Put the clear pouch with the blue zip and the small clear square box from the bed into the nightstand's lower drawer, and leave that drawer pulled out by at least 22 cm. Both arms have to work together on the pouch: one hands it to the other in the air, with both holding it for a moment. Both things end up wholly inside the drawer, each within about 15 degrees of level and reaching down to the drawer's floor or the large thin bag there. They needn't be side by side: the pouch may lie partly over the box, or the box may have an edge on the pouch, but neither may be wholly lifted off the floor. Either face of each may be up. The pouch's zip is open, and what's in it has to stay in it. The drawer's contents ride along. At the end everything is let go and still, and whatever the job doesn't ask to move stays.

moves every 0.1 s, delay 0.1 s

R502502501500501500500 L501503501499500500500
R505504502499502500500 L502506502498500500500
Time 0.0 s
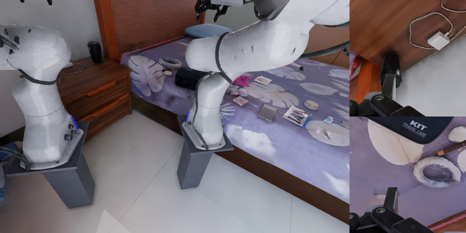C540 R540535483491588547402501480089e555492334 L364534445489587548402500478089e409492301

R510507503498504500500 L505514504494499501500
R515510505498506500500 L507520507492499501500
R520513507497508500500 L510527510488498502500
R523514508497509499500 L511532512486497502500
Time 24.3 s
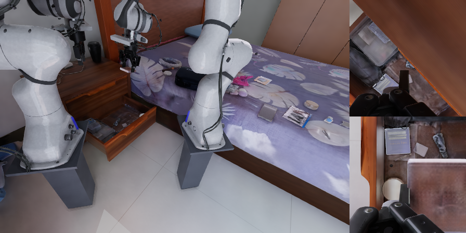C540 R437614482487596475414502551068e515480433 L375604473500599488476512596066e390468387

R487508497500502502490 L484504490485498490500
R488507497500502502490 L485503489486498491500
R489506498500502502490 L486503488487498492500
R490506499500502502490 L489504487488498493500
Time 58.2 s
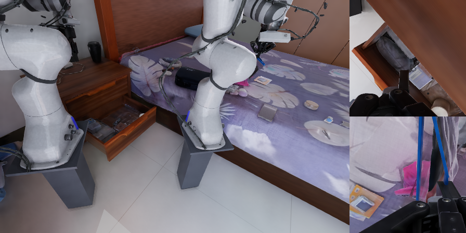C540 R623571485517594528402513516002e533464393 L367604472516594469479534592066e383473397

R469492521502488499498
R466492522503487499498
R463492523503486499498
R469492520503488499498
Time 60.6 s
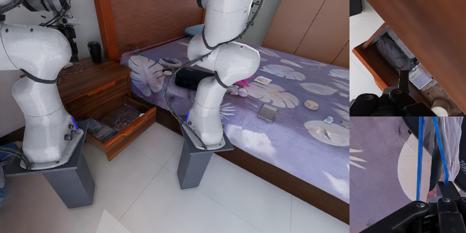C540 R561571505498593536415517450002e526467379 L367604472516594469479534592066e383473397

R462492513503487500498
R458491513503486500498
R455491514503485501498
R462491513503487501498
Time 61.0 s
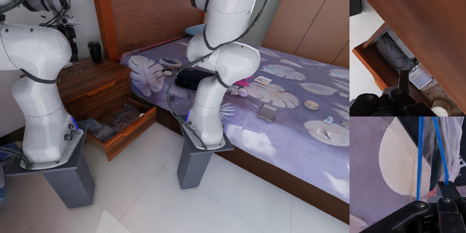C540 R550571506495593536422518440002e526467378 L367604472516594469479534592066e383473397

R458492513503486501498
R454493513503485501498
R460493512503487501498
R456494512503487501498
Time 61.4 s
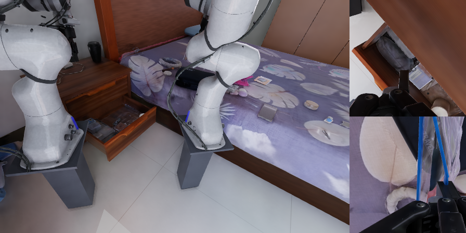C540 R539571507491593535430519432002e527467376 L367604472516594469479534592066e383473397

R453496511503485501498
R459496512503487501498
R456497511504486502498
R453499512504486502498
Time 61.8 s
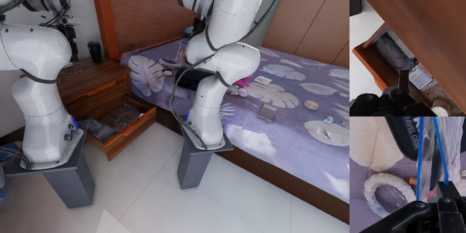C540 R529572506488593534438519424002e528468375 L367604472516594469479534592066e383473397

R459499513504488502498
R455500512504487501498
R452500511504486502498
R458499512503488502498
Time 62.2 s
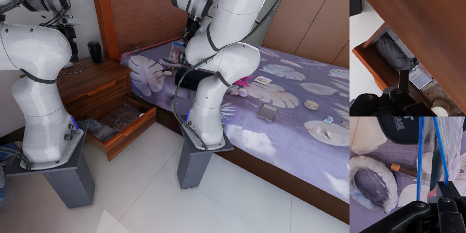C540 R518574505484593533447520417002e529467376 L367604472516594469479534592066e383473397

R454499511503487502498 L502499500
R450499511504486502498 L504498501
R455497512504488503498 L505498501
R452498511504487503498 L512494503501500500500
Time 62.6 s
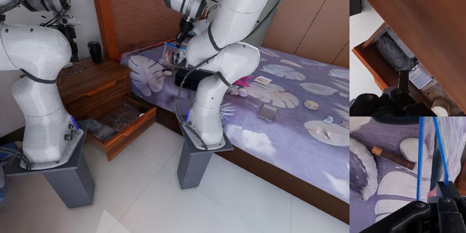C540 R508576503481593531457521412002e530467377 L368603472516594469479534592066e383473397

R449499510504486503498 L520491504
R455498511503488503498 L519490503502500501500
R451500509503487503498 L525486503
R448502508503486503498 L529483503503499502500
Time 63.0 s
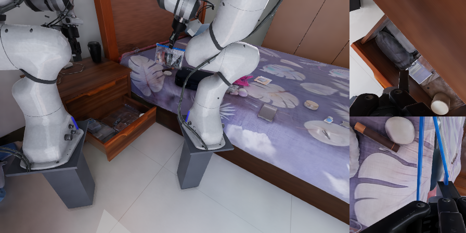C540 R498577501478593529467521408002e530466379 L373602474516594469481533592066e384473397

R454501509503488503498 L525484501503498502500
R450504507503488503498 L527482500503498502500
R448506505503488504498 L528482499503498502500
R453504506503489504498 L524485497503498502500
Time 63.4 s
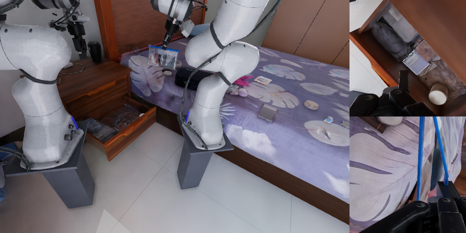C540 R488580499475593528477522405002e531466382 L381599477516595472481531593066e387472395

R450505505503489504498 L526484496503498502500
R448506504503488504498 L529484497503498503500
R453504505503489504498 L524486496503498503500
R450506503502489504498 L526485497504498503500
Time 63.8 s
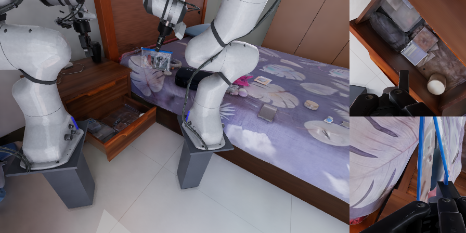C540 R478583496473593526487523404002e530465387 L389595479516595474481529594066e389471393

R447507501502488504498 L528484497504498502500
R452505503502490504498 L522487497504498502500
R450506500502489505498 L525486498504498503500
R448507497502488504498 L527486499504498503500
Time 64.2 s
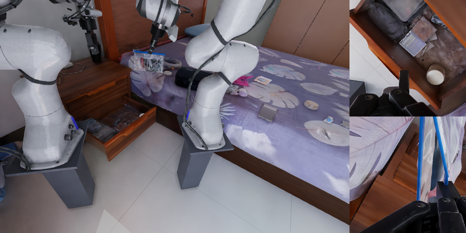C540 R468587493470593523495523403002e530465392 L397591480515596476481527594066e391470391

R454504499502489504498 L523488498504498503500
R451505496502489504498 L525487499504498502500
R449506494503488504498 L527486501505497502500
R455504496503490504498 L522488500504497502500
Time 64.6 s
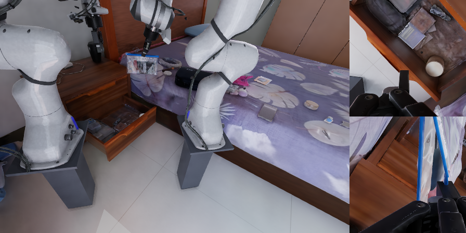C540 R459590489468592521505523403002e529465397 L405588481515596478481525595066e393469389

R455505495502490504498 L522488501505497503500
R457504497502490504498 L520488502504498503500
R458503498502491504498 L519489502504498502500
R460501499502492505498 L516490502504498502500
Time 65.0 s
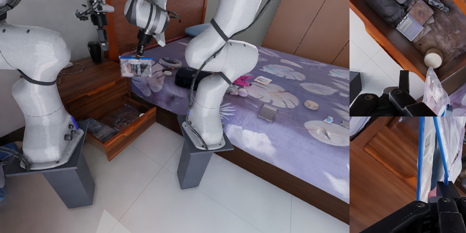C540 R451593485466592519514524404002e528465402 L411585482514597480480522595066e395468387

R463500500501494505498 L513491502504498502500
R466499501501495505498 L511492502504497502500
R469497502501496504498 L509493502504497502500
R470496503501496504498 L508494502503497502500
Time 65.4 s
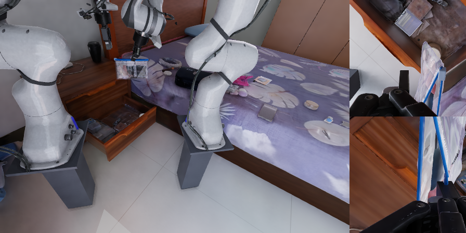C540 R446595482465592517519525405002e528466406 L415583482513597482480521596066e396468386

R471496503501497504498 L507494502503498501500
R471495503501498505498 L507494502503498501500
R471496503501498505498 L507494502503498501500
R474495503501499505498 L506495501503498502500
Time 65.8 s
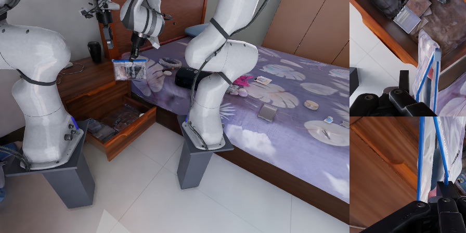C540 R444596481465592516523525406002e528466408 L417582483513598482480520596066e396468386

R476494505500500505498 L505496500503498502500
R478493506500500505498 L503496500502498502500
R479492507500500505498 L501497500502498502500
R480492507501500504498 L500497500502498502500
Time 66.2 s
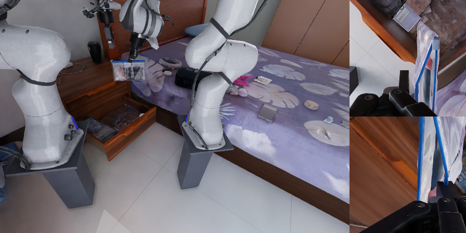C540 R443597481464592516523525406002e527467409 L418582483513598483480520596066e397468386

R480492507501500504498 L500497500502498502500
R483494505500500504498 L499498500502498501500
R488497503 L498499499
R494499502 L497500498
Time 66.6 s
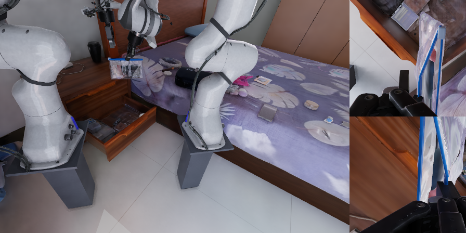C540 R438595482462591516523526406002e527467411 L419580484513598484478518596066e397468385

L497501497
L497502497
R502499500 L498502498
R503499500
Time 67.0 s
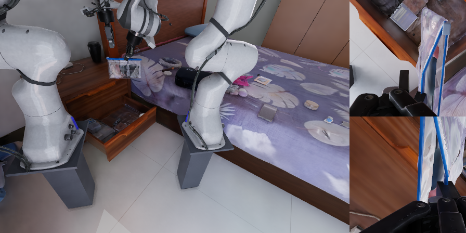C540 R437595482461591516521525406002e527467412 L418581483513598485478518596066e397467384

R503499500
R503499500
R503499500
R503499500
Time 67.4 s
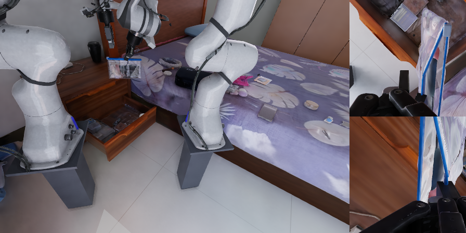C540 R437595482460590515522526406002e527467412 L418581483513598485478518596066e397467384

R503499500
R502499500
R502499500
R502499500
R502499499
R502500499
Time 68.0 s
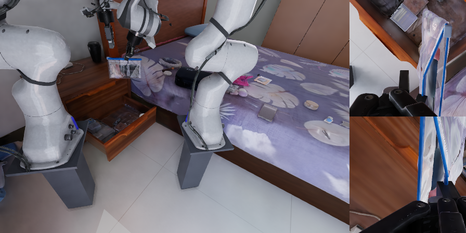C540 R437595483460590516522526406002e527467412 L418581483513598485478518596066e397467384

R502500499
R502501499
R502501499
R502501499
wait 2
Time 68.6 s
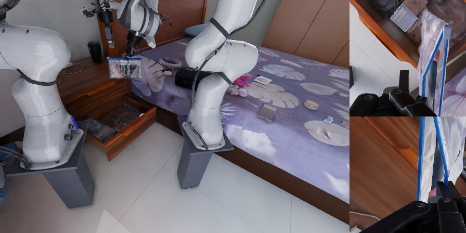C540 R438595483461591516522526406002e527467412 L418581483513598485478518596066e397467384

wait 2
L500505500
L501510500
L502520499500500500489
L503529498500500500489
L503528497500500500493
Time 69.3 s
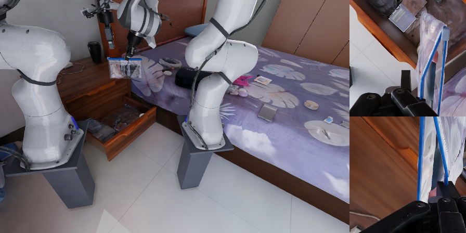C540 R438595482461591516522526406002e527467412 L418583483512598486478517596054e397467385

L504528497499500500493
L504525498499500500493
L504523498499500500494
L503517499
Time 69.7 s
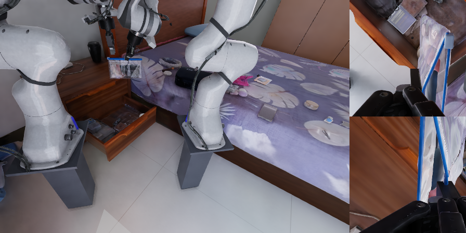C540 R438595482461591516522526406002e527467412 L419590482512598485478517596047e397468387

L503516498499500500495
L503514498500500500495
L504515498
L504515498
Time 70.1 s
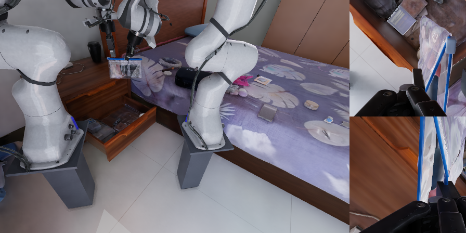C540 R438595482461591516522526406002e527467412 L419593482512598486478517596042e396469389

L504515497
L504515498
L504513498499500500482
L503510498499500500482
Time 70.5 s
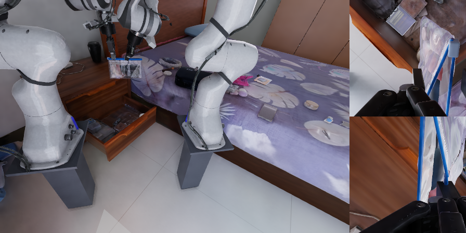C540 R438595482461591516522526406002e527467412 L419595482512598486478517596039e396469389

L503508499499500500486
L503507499
L503506499
L503506499
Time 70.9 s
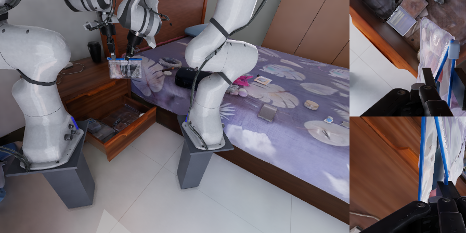C540 R438595482461591516522526406002e527467412 L419596481512598485478517596025e396469390

L503506500
L501505500
L500503500
hold
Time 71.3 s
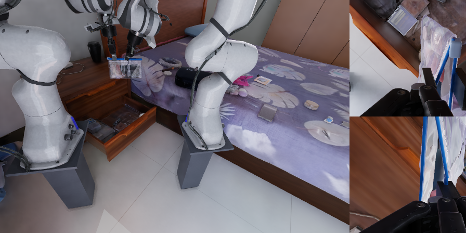C540 R438595482461591516522526406002e527467412 L420597481513598485479518596025e396470391

hold
L499498501500499500475
L499498500500499500475
L500498500500499500478
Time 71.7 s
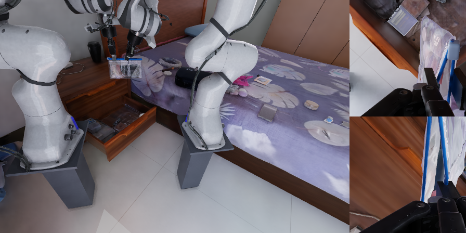C540 R438594483461591516521526406002e527467412 L421598481512598484479518596015e396470391

R499502497 L497498502500499500485
R499502497 L497498502500499500485
R499502497 L497498502500499500485
R499502497 L497498502
R499502497 L497498502
R499502497 L497498502
R499502497 L497498502
R499502497 L497498502
R499502497 L497498502
R499502497 L497498502
R499502497 L497498502
R499502497 L497498502
R499502497 L497498502
R499502497 L497498502
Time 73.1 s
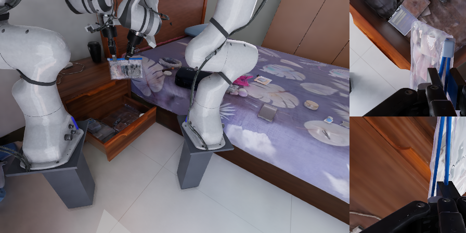C540 R438594483461591516522526406002e527467412 L421598481512598484479518596015e396470391

R499502497 L497498502
R499502497500500500514 L497498502
R499502497500500500512 L497498502
R499502497500500500511 L497498502
R500502497 L499498501500499500495
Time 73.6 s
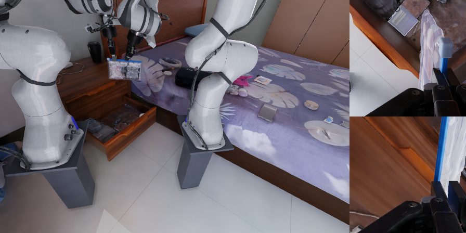C540 R437594483461591516522526406015e527467412 L420598481512598485478518596004e396470391

R501502498 L501498500
R501502499 L502498500
L502498499
L502499499
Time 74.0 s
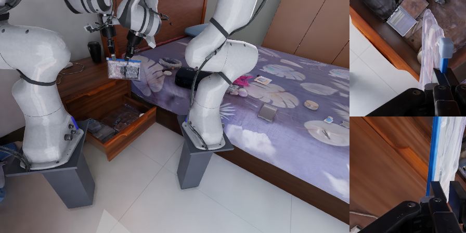C540 R438595482461591516522526406014e527467412 L419597482512598485477518596004e396470391

L502499498
L502499498
L502499498
hold
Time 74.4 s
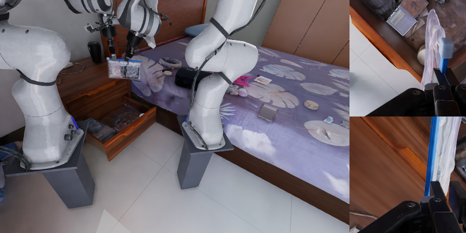C540 R437595482461591516522526406014e527467412 L420597482512598485478518596004e396470391

hold
R502497501
R503493500
R508483498
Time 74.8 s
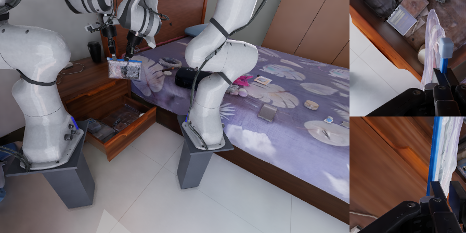C540 R438595482461591516521526406014e527467410 L420597482512598485478518596004e396470391

R512474495
R518463492500499498526
R522456490500499498526
R521461492501499497523 L499500499
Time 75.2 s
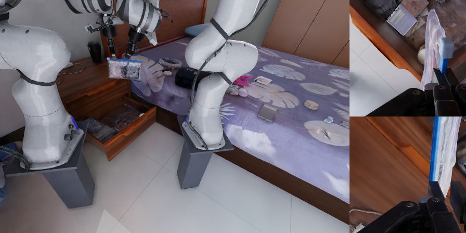C540 R440587482461591516519525405025e528466401 L420597482512598485478518596004e396470391

R527465495500501496518 L499505497502497502496
R532470496498503494509 L499509495504494503496
R536475499496506493508 L500519491508489506496
R539478503495509491500 L499527489511485509496
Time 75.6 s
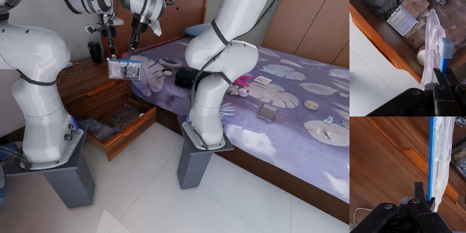C540 R447577482465592516518524405044e529466386 L420599481511598487472516595004e397469391

R541481505495510490507 L500532486513483511496
R541483506494510489500 L501533485515482511496
R539483507494510490508 L502533485515481511496
R537481508494510490505 L501532484516481510496
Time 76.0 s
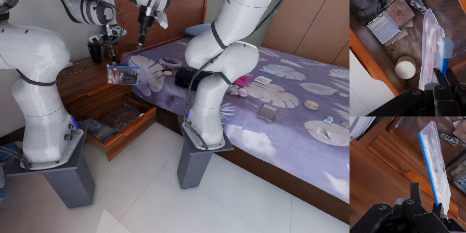C540 R459573483476596516509518402052e528467377 L419609477500600499454501589004e398469389

R535480509494510490508 L501531485516481510496
R535479509494510490500 L502532487515481509496
R534479509494510490507 L504534490514481507496
R534480509493510490500 L506538494513483505496
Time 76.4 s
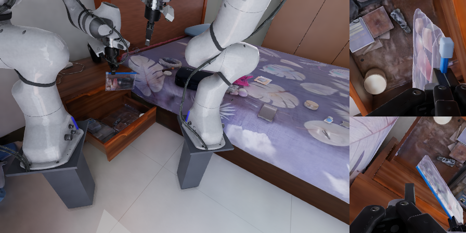C540 R470568486487598513500513401060e526468374 L417617472484598513438480576004e400470391

R534480509493510490508 L507542498511484504496
R533480510493510491500 L508545501510486503496
R533479510493510491507 L508546505509487503496
R533479510493510491500 L509547508509488503496
